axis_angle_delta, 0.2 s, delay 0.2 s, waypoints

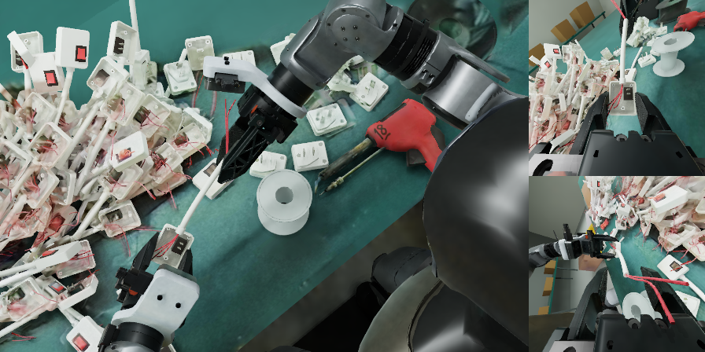R 281 58 127, -9 87 -48, 60 -34 -72, 46. L 255 156 82, 61 -71 -36, -78 -47 -41, 35. Camera 63 165 770, 27 -20 -94, -62 -78 -1

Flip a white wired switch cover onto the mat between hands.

right position: -0.1 -1.7 1.4; rotation: 0.83 -0.32 0.47 1.0; gripper: 4.6
left position: -1.0 0.3 -0.2; rotation: -0.07 0.48 0.87 10.2; gripper: 2.8
